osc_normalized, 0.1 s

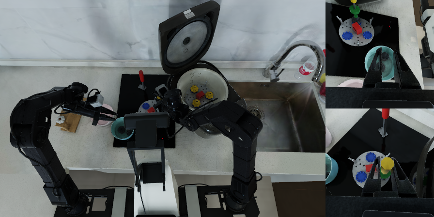R 389 -29 360, 69 43 -57, 53 -85 0, 17. L 302 167 377, -12 -86 -49, -98 2 20, 17. Camera 20 -43 1116, 39 0 -92, -3 -100 -1

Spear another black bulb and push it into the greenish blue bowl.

[0.002, -0.005, 0.059, 0.002, -0.004, 0.000, 1.00, 0.000, 0.000, 0.000, 0.000, 0.000, 0.000, 0.69]
